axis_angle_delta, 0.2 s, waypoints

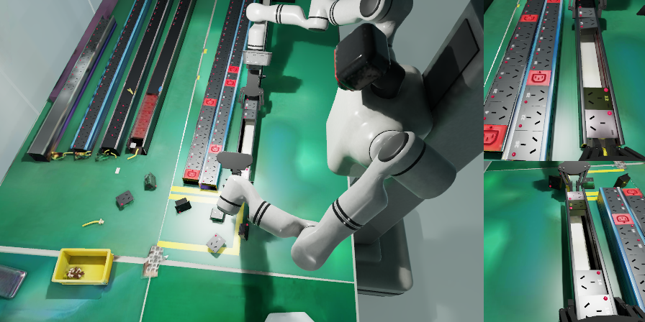R 322 -262 70, 1 57 -82, 100 -1 0, 61. L 325 61 55, 1 -56 -83, -100 0 -1, 12. Camera 262 546 1014, 6 -51 -86, -99 -11 0

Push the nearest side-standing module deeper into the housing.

right position: 0.0 0.0 0.0; rotation: 0.05 0.55 -0.83 0.1; gripper: 2.1
left position: 0.0 -0.2 0.0; rotation: -0.48 -0.22 -0.85 0.2; gripper: 1.1
